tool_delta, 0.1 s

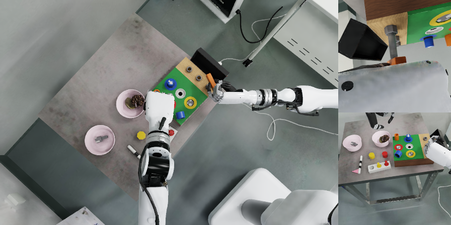R 157 865 256, -60 47 65, -78 -15 -61, 17, tips -38 130 188, -45 167 207, -50 121 152, -70 125 143, -91 131 136. L -13 762 133, 11 98 17, 13 -18 98, 24, tips 22 98 202, 22 159 213, 33 118 159, 55 122 155, 77 127 151. Camera 1001, 0 99 16, 100 0 0

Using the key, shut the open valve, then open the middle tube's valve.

R503502498518498511483i500499500 L500500500500500500506t500500500i500500500
